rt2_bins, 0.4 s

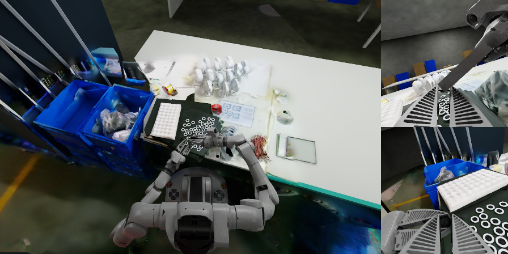R 527 30 192, 30 86 -42, 87 -43 -25, 21. L 522 44 177, 85 -52 8, -48 -83 -27, 22. Camera -129 -7 1376, 54 3 -84, 2 -100 -3

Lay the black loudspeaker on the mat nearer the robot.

0 127 128 129 128 128 128 183 127 127 129 128 128 128 215
